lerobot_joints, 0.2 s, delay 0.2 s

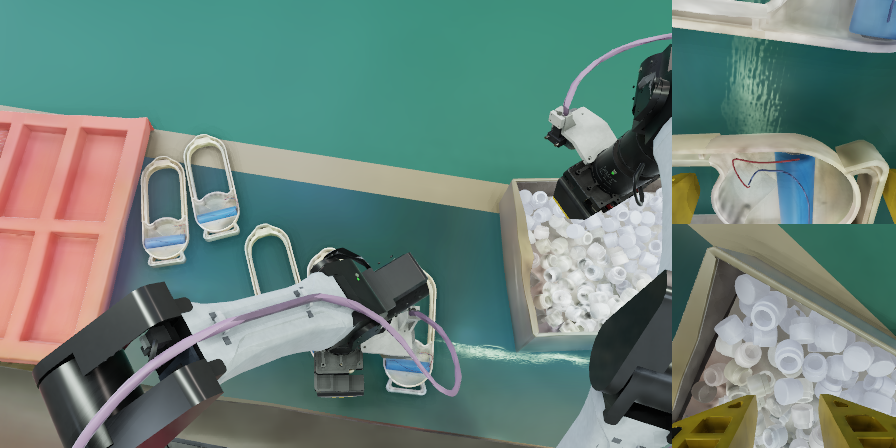R joints -8 123 112 -76 -6 -49, 429 -272 128, 7 10 -99, 66 -75 -3, 32. L joints -48 104 58 -46 -1 30, 199 17 16, 0 4 -100, -98 -20 -1, 92. Camera 53 -6 823, 37 7 -93, 17 -98 0
{"right_j1.pos": -7.8, "right_j2.pos": 123.1, "right_j3.pos": 112.4, "right_j4.pos": -75.7, "right_j5.pos": -6.2, "right_j6.pos": -48.6, "right_grip.pos": 34, "left_j1.pos": -48.0, "left_j2.pos": 103.9, "left_j3.pos": 58.5, "left_j4.pos": -46.2, "left_j5.pos": -1.3, "left_j6.pos": 30.4, "left_grip.pos": 98}

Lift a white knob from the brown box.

{"right_j1.pos": -7.8, "right_j2.pos": 123.1, "right_j3.pos": 112.4, "right_j4.pos": -75.7, "right_j5.pos": -6.2, "right_j6.pos": -48.6, "right_grip.pos": 33, "left_j1.pos": -47.9, "left_j2.pos": 103.8, "left_j3.pos": 59.2, "left_j4.pos": -46.1, "left_j5.pos": -0.1, "left_j6.pos": 31.6, "left_grip.pos": 99}
